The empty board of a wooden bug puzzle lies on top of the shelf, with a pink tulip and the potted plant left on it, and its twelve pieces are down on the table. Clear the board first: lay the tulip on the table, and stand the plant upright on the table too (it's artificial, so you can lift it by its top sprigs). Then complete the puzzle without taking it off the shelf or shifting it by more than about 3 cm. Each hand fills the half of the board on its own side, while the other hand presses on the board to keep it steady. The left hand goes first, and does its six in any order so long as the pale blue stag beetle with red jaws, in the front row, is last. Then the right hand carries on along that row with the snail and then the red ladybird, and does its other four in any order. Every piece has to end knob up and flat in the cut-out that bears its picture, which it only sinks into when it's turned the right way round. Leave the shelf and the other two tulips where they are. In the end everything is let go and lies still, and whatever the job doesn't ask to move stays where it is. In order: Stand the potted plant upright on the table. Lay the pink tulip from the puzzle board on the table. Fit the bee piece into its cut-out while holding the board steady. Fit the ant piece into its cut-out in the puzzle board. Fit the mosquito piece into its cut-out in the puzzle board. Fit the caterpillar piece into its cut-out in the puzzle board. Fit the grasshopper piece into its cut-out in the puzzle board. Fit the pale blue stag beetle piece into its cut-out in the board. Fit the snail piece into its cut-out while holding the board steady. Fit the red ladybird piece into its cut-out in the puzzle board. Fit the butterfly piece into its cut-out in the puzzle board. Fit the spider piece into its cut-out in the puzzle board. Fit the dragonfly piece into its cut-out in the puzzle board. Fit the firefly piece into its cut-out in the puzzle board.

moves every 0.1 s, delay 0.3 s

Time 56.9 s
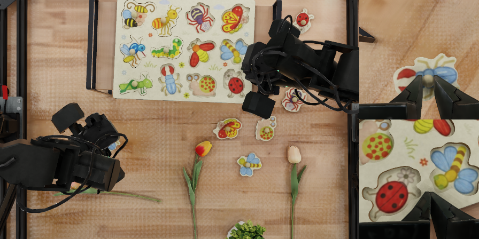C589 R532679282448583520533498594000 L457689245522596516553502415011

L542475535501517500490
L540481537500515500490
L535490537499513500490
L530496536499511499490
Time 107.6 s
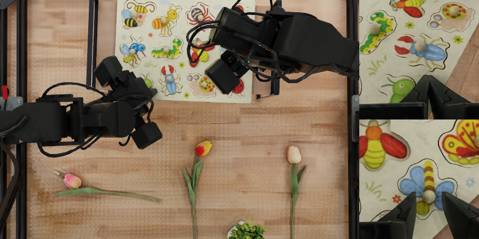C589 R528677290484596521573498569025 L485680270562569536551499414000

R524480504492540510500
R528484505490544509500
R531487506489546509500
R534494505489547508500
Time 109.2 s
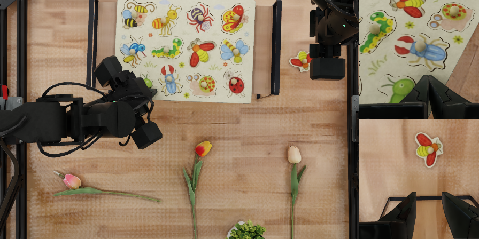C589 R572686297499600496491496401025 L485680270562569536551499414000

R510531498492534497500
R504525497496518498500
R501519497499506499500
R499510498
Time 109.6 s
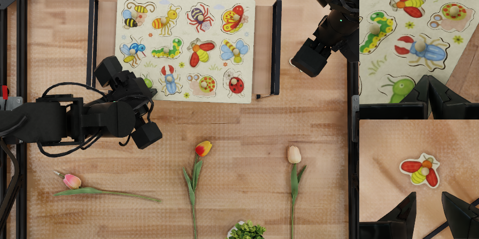C589 R578700296498599483436486424025 L485680270562569536551499414000

R500503500
hold
hold
R500509497500499501500
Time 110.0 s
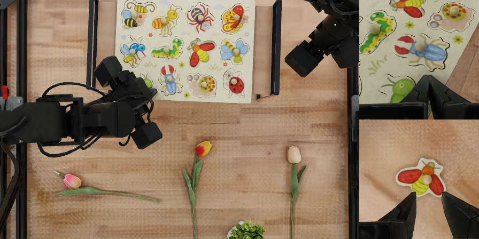C589 R578707295497598481429485431025 L485680270562569536551499414000

R500519494
R500522494
R500520495
R500515496
R500511498
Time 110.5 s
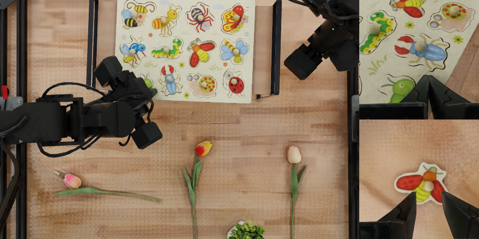C589 R578711294497598482429485431025 L485680270562569536551499414000

R500505499499500500481
R500502499499500500481
R500501498499500500489
hold
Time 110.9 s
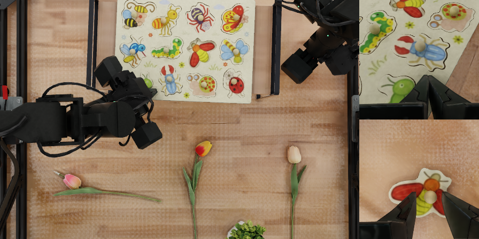C589 R578716293497598482429485431022 L485680270562569536551499414000

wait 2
R500495499
R501490499
R498482511504491501490
R495477522508482502490
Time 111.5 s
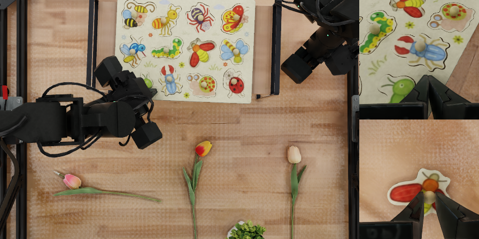C589 R578716293497598481429484431011 L485680270562569536551499414000

R491471535512471503490
R489467541514465503490
R486463546516459501490
R484461548517457498490
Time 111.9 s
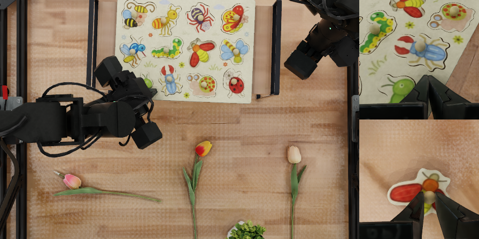C589 R577709298498599487442488419011 L485680270562569536551499414000

R480460547517455495490
R476459545516454494490
R472460539515453491490
R469461534514453490490
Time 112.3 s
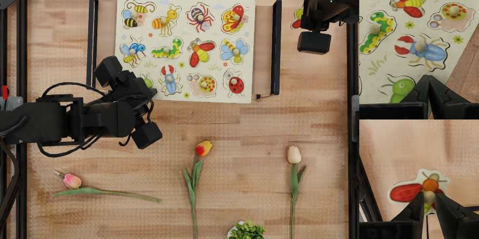C589 R571695317498600507495507400011 L485680270562569536551499414000

R464464522512454488490
R461467513511454487490
R459472499509454486490
R457475491507453486490
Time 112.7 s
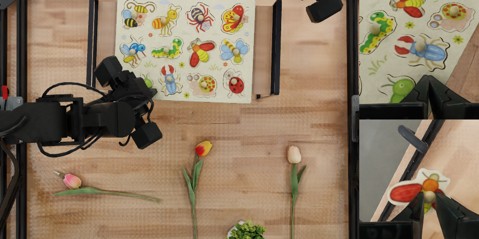C589 R558680332498597526559522422011 L485680270562569536551499414000

R456480478505453486490
R455484470503453486490
R456490460502453486490
R459493455501453486490
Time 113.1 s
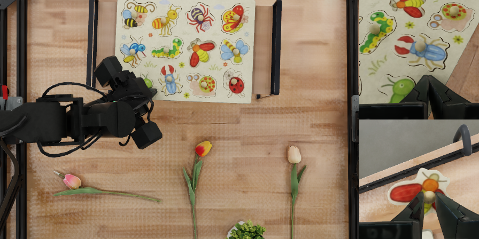C589 R541669331494594534596514478011 L485680270562569536551499414000

R462499451500453486490
R465503450500454487490
R469508454499458489490
R472511458499461490490
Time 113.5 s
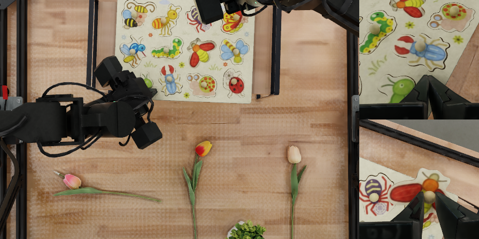C589 R524666314490595531590495543011 L485680270562569536551499414000

R479515467499468491490
R484517474499475492490
R491516486498487494490
R497514496498496496490
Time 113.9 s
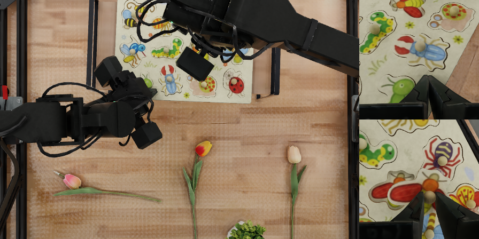C589 R512670296489597523550485585011 L485680270562569536551499414000

R500508501
R500502500
hold
hold
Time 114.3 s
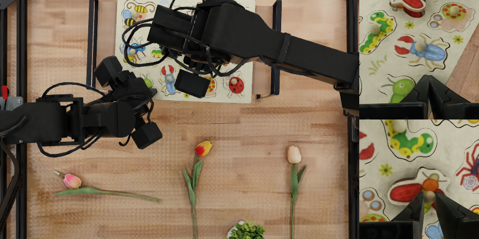C589 R509676291493598519534484593011 L485680270562569536551499414000

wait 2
R501500500500501500490
R501501499500502500490
R501503500
R500504499
R500504500
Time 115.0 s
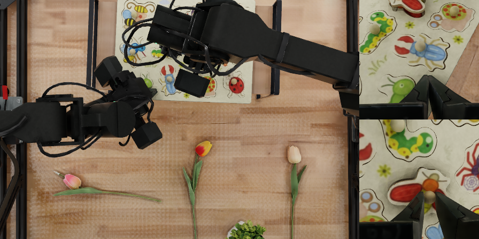C589 R509676291494598519535484592011 L485680270562569536551499414000

R500504500
R500505500
R500504500
R500503500
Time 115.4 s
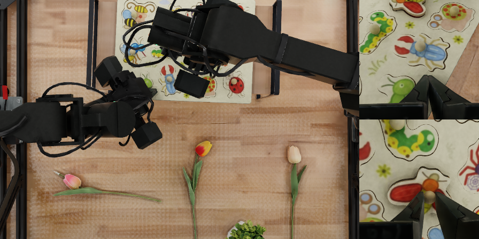C589 R509678291494598519536485592011 L485680270562569536551499414000

hold
hold
hold
R500500500500500500516
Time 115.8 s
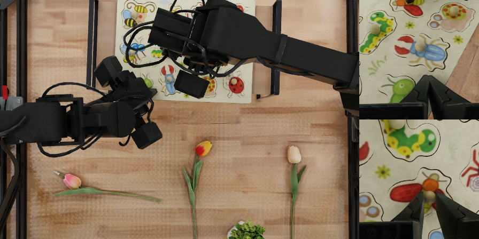C589 R509679291494598519536485592011 L485680270562569536551499414000

R501499500500500500516
R501495500500500500513
R500491500
R506486497 L500496500
R513485496499500501500 L501491500
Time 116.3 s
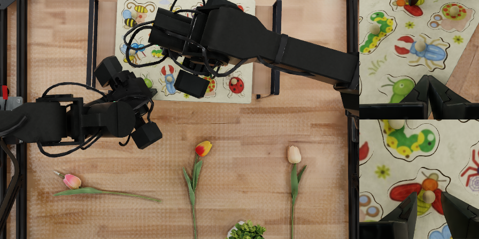C589 R509678291494598519536484592025 L485680270562569536551499414000

R521483494499499503525 L491479503501502500500
R525482492499499505525 L481468506501505499500
R530481490499499507515 L470460509501506498540
R533480489500499509500 L462460510501507499540
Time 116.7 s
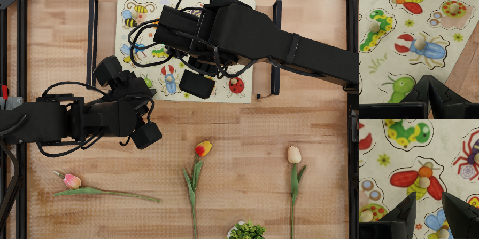C589 R513673290493598519536485592030 L484679270561571535550500414000

R535480488501499512500 L455463511501506498540
R536480488502499514500 L452465511501505498520
R537481488503499516500 L452471510501503497507
R537482488504499518500 L454474509501501497500
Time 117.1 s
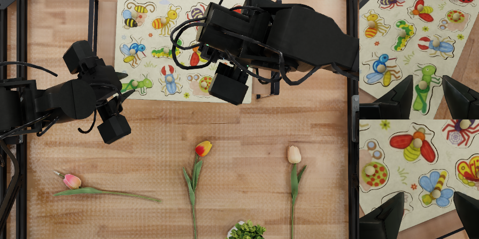C589 R525665286482597518537490592049 L471665273564571531543500410036

R535483488505499520500 L461479506502500497500
R534483489505499521500 L468483505502499497500
R530486490506499519500 L483489503502499497500
R527488491506500518500 L495494501
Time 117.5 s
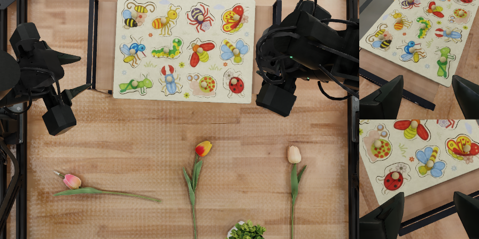C589 R540657282460589522538495592049 L452655277566569529540499408049

R521491493505500515500 L500496500
R517492495505500512500 L500497501
R509496497503500506500 L500497501
R503498499 L500497500
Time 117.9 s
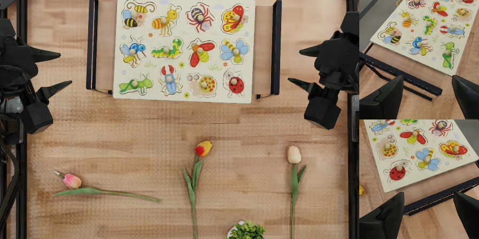C589 R552652278438573528538498592049 L446652278567568530540500408049

L500497500
L500498500
hold
hold
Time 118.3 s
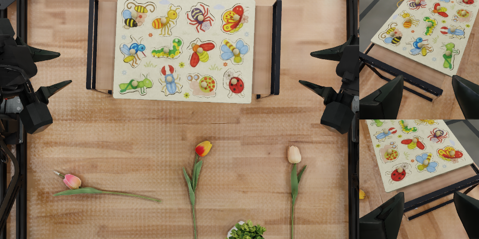C589 R555650277432567530538498592049 L446652278568567530541500409049

hold
hold
hold
hold
